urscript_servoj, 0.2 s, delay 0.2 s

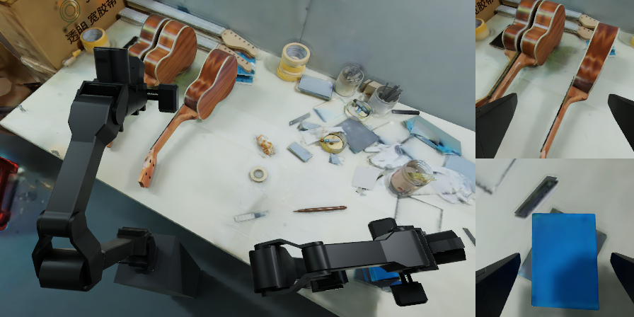R joints -77 49 33 -52 0 -1, 44 -413 88, 9 -38 -92, -97 -24 1, 86. L joints 1 69 74 -44 0 1, 352 238 289, 77 2 -63, 2 -100 -1, 86. Camera -102 -23 828, 47 3 -88, 10 -99 2
servoj([-1.3416, 0.8484, 0.5787, -0.9063, -0.0021, -0.0098]) # right
rq_move(0) # right
servoj([0.0180, 1.2102, 1.2917, -0.7648, -0.0079, 0.0102]) # left
rq_move(0) # left

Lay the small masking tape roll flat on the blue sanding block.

servoj([-1.3415, 0.8450, 0.6380, -0.9668, -0.0034, -0.0151]) # right
rq_move(1) # right
